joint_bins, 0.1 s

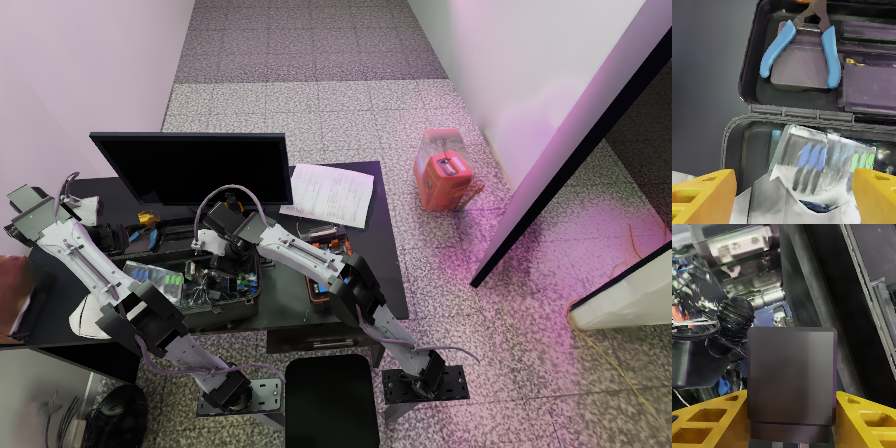R joints 56 136 133 -57 -8 -21, 307 261 141, 16 50 -85, 98 -21 6, 37. L joints 47 107 120 -81 11 32, 303 512 260, 39 14 -91, 24 -97 -5, 59. Camera -151 -8 973, 56 -2 -83, -6 -100 -1

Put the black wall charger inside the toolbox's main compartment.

128 127 127 129 128 128 0 128 128 128 128 128 128 163
